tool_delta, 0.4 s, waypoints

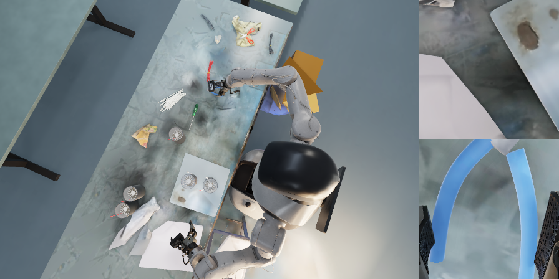R 47 1366 568, -47 88 1, -3 -3 100, 70. L -170 1182 -315, -57 59 57, 72 3 69, 121. Camera 1424, -1 99 16, 100 1 0

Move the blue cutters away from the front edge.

R591510545480511536481
